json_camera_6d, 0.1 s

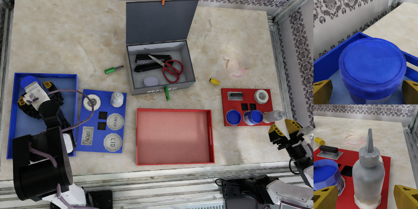R 486 77 891, -33 -88 35, 94 -26 23, 60. L -422 -44 789, -66 -65 38, 75 -60 28, 73. Camera 860, 19 -21 -96
{"right": {"position": [0.486, 0.077, 0.891], "rotation": [0.109, -0.399, -0.910, 0.939, -0.260, 0.226], "gripper": 0.060}, "left": {"position": [-0.422, -0.044, 0.789], "rotation": [-0.048, -0.471, -0.881, 0.752, -0.598, 0.278], "gripper": 0.073}}

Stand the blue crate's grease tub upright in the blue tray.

{"right": {"position": [0.486, 0.077, 0.891], "rotation": [0.109, -0.397, -0.911, 0.938, -0.262, 0.227], "gripper": 0.060}, "left": {"position": [-0.430, -0.055, 0.799], "rotation": [-0.039, -0.470, -0.882, 0.764, -0.582, 0.277], "gripper": 0.074}}
